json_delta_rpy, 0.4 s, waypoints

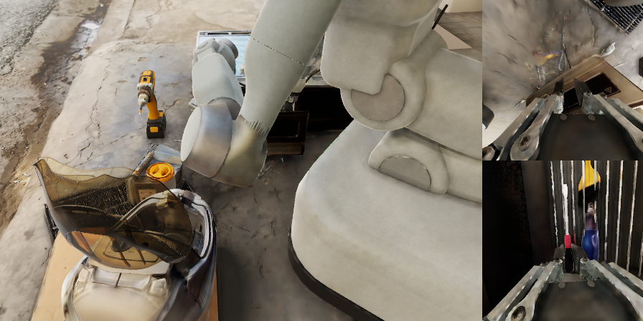R 273 -146 60, 4 28 -96, 61 -77 -20, 16. L 338 41 129, 11 -27 -96, 99 5 10, 20. Camera -210 729 795, 45 -62 -65, -81 -58 0

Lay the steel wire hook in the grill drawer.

{"right": {"position": {"x": 0.7, "y": 0.9, "z": -1.5}, "rotation": {"roll": 0.5, "pitch": 0.1, "yaw": 0.0}, "grip": 0.26}, "left": {"position": {"x": 12.0, "y": 12.0, "z": -75.4}, "rotation": {"roll": -1.9, "pitch": 5.5, "yaw": 17.9}, "grip": 0.19}}
